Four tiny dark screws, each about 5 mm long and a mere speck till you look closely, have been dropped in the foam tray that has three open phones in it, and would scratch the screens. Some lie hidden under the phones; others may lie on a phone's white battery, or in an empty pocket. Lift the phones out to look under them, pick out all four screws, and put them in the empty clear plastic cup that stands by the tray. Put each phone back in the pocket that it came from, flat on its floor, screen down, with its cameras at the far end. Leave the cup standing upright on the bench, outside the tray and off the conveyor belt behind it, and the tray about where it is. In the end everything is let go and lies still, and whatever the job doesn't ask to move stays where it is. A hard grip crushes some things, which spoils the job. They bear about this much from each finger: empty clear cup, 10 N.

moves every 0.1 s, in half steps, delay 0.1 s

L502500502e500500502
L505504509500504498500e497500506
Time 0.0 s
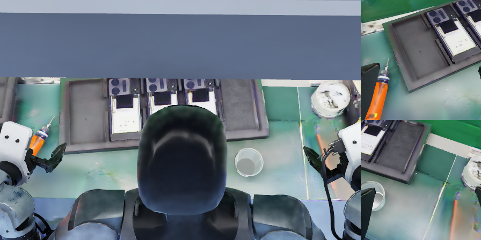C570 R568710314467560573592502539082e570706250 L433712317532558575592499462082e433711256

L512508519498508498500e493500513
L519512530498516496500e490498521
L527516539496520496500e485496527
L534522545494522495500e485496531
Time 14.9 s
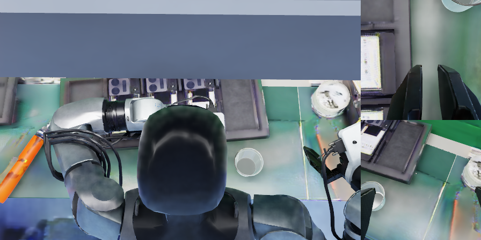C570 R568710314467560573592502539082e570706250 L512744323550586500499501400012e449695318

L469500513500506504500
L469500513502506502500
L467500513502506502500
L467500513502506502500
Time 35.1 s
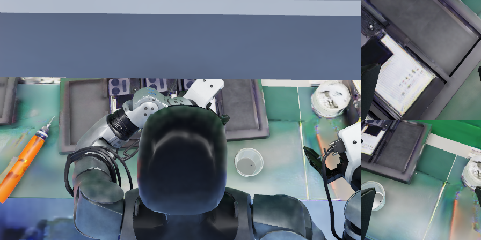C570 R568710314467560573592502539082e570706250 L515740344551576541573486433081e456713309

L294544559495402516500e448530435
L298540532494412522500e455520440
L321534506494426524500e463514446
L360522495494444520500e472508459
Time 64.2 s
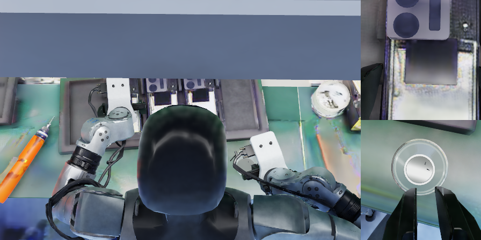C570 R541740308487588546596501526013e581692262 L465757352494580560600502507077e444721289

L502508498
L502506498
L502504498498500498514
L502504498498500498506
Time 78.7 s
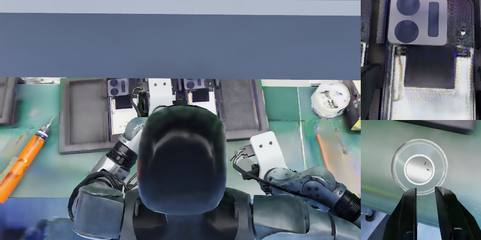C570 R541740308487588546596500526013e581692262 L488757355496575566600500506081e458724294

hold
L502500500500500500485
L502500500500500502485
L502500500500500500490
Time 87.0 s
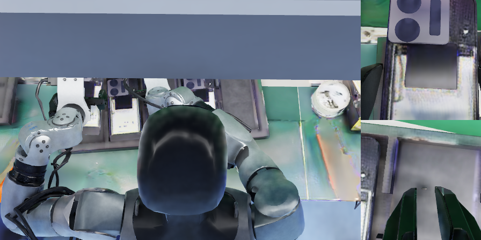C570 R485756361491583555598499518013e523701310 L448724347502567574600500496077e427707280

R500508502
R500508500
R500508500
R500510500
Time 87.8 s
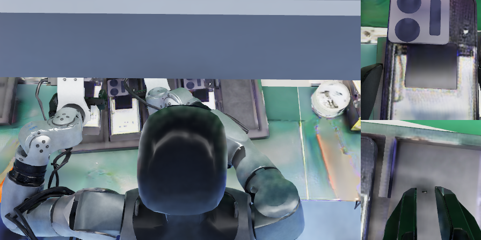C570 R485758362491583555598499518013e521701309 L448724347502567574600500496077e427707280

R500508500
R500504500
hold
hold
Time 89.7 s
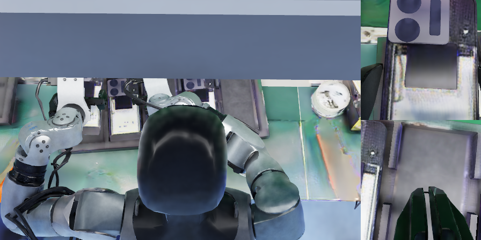C570 R486750355490583555598498519003e529706308 L448724347502567574600500496077e427707280

R498494502
R498494502
R496496502
hold
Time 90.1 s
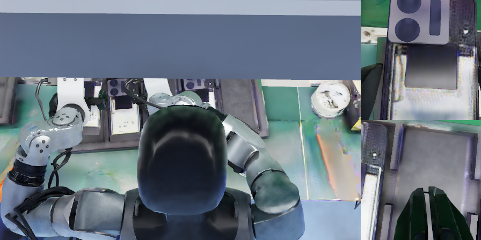C570 R486749355490583555598500519003e530706308 L448724347502567574600500496077e427707280

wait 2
R504500502e502500500
R512500505500500502497e512502501
R523500508499500506497e528506499
R537502507499496510497e545512496
R548504502501494514497e561514490
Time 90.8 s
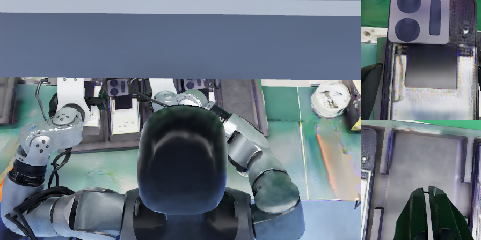C570 R489749356489582556598501518003e533706308 L448724347502567574600500496077e427707280

R558498501503492514497e572514485
R561494494505488514497e578512479
R570490484503484512497e585506472
R577488473505480509497e592500464
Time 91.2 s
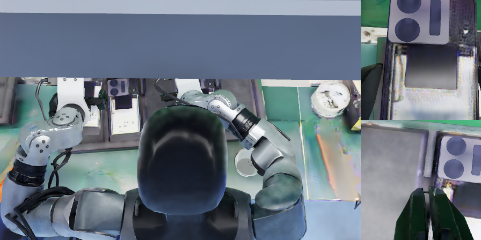C570 R502750357482581556597507521003e546709305 L448724347502567574600500496077e427707280

R576484459504476504497e590492456
R573484445504474500497e589484450
R565482430500468498497e583476445
R564484418497466492497e578466443
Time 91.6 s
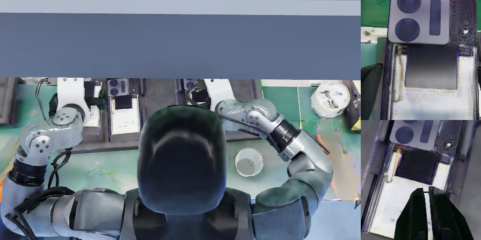C570 R518749349475580554594506534003e562707298 L448724347502567574600500496077e427707280

R555484407493464489497e569460444
R549488400491464487497e559454445
R542490397487464487497e549452450
R535492399485466485497e538452457
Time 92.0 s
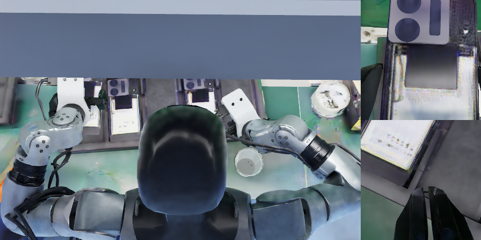C570 R529747333471585545585502552003e574700288 L448724347502567574600500496077e427707280

R529494408483468484497e529454467
R526496418483474486497e523460472
R520498434485480491497e514470477
R514500453489488493497e510480483
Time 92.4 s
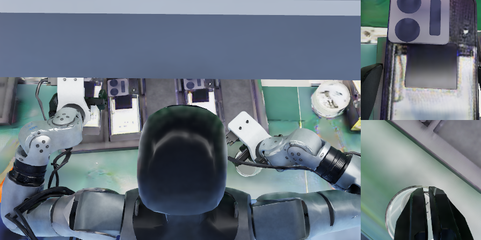C570 R534746318472590532575499567003e580692282 L448724347502567574600500496077e427707280

R508502477494494495497e505490492
R507504489
R507504491
R507504493
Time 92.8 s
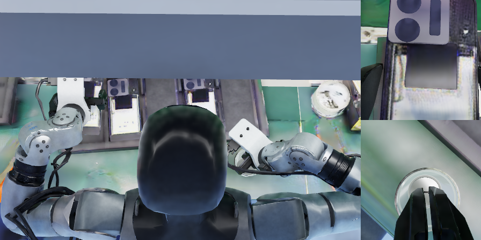C570 R535745315472592529571500570003e581690281 L448724347502567574600500496077e427707280

R507506493
R507506493
R505506494
R504502496
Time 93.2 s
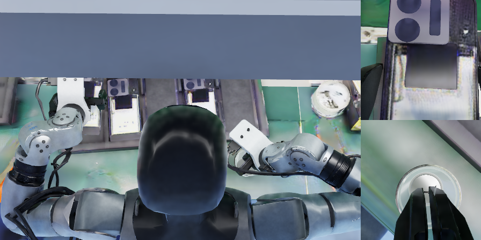C570 R535746314472592528571500570003e581690281 L448724347502567574600500496077e427707280

R502502498
hold
hold
hold
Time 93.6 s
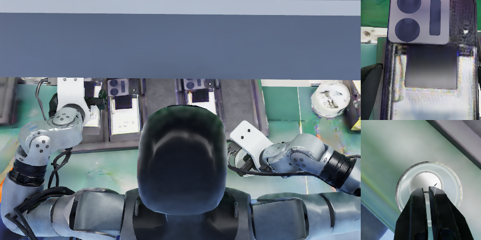C570 R536746314473592528572500570003e581690280 L448724347502567574600500496077e427707280

R507508495
R515514489
R515512491
R506514503
R497520508
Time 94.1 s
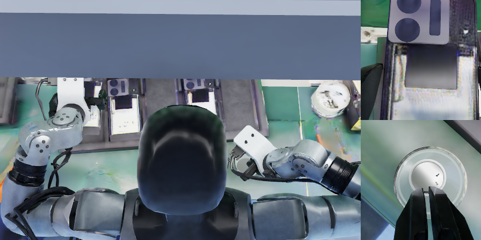C570 R538749312473593527572501569003e581690278 L448724347502567574600500496077e427707280

R498532504
R502536502
R502536502
R500526502
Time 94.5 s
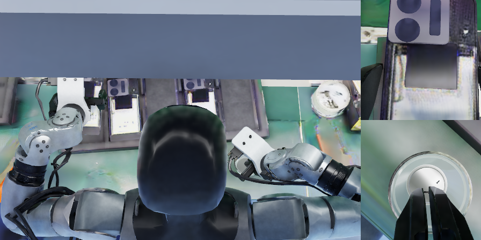C570 R537753313473592528572500570003e581693277 L448724347502567574600500496077e427707280

R500514498500500500514
R500504498500500500507
hold
hold
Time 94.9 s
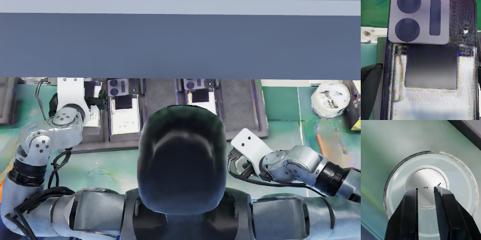C570 R537756313473592528572500569011e580694277 L448724347502567574600500496077e427707280

hold
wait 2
R505466494
R509432491
R509424485500500502505
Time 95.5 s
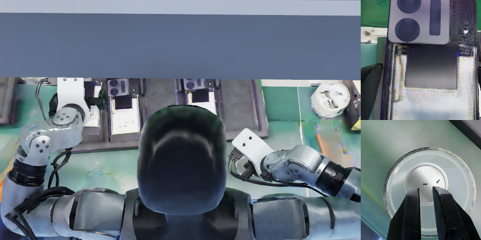C570 R538753312474592528572500569009e581692277 L448724347502567574600500496077e427707280

R506438482500500504505
R505450484
R507450489
R501462494504500504540
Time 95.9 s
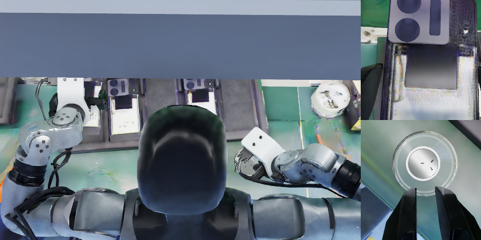C570 R542743309475593526572500569014e583680274 L448724347502567574600500496077e427707280

R491472505506498505540
R487486511505498507540
R495494506502500502534
R500496504500500500522
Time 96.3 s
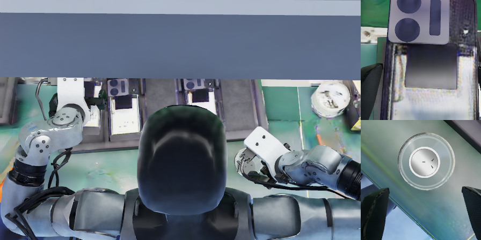C570 R541739308473592528572500569066e583673273 L448724347502567574600500496077e427707280

R502498504500502500509
hold
hold
R500498504
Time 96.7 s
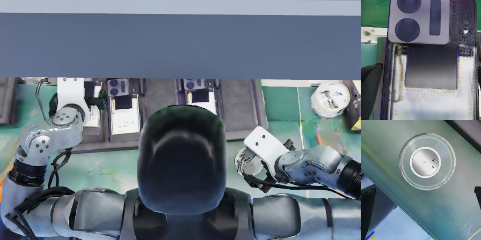C570 R541739308473592527572501569081e583673273 L448724347502567574600500496077e427707280

hold
hold
hold
hold
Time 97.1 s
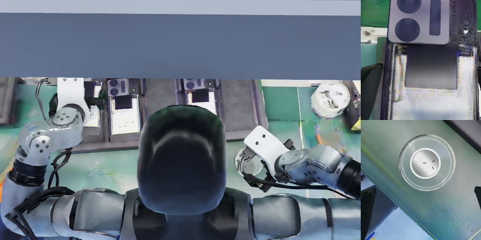C570 R541739308472592527572501569081e583673273 L448724347503567574600500496077e427707281

L502506502500498498490e504506500
L503522508496492496490e512516505
L510546517493484489490e525532512
L520570526489478489490e538544522
L538590528485478491490e554552527
L562598528482480494490e565554534
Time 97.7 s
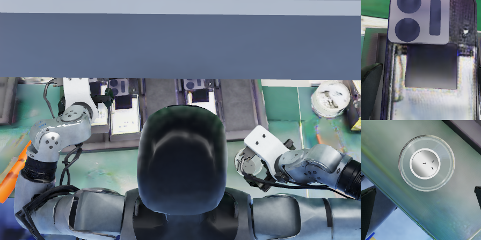C570 R541739308472592527572501569081e583673273 L451732350501570571600493505077e432713283

L588596524484488501490e577550539
L609584520487496507490e583542540
L623564515493502511490e585532538
L624540509501508516490e581522536
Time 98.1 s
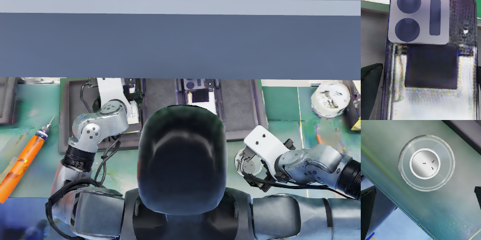C570 R541739308472592527572501569081e583673273 L467748354498577564599492514077e445721290

L618520505506512517490e574514529
L596504503509514515490e560508522
L568496502509510511490e541502516
L536494501505506507490e521500508
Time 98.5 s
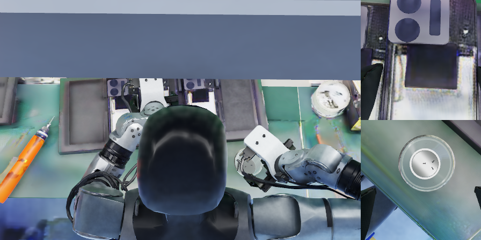C570 R541739308472592527572501569081e583673273 L485752355496576565600499508077e456724294

L518494502504504504490
L514492503
L514490503504504500490
L514490501504504500490
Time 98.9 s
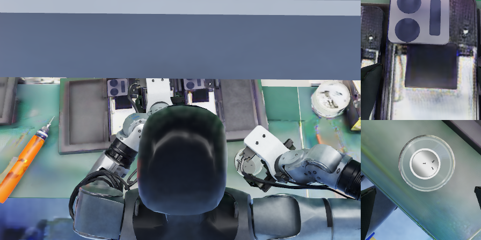C570 R541739308472592527572501569081e583673273 L487753355494575566600501508077e458724295

L514490501504504500490
L512492501
L506494503
L504498500
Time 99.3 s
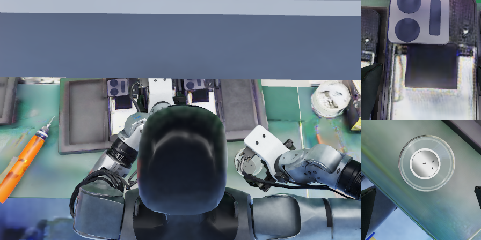C570 R541739308472592527572501569081e583673273 L488752355494574567600502507077e459724295

hold
hold
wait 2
L500506500502500496490
L500512498505498494490
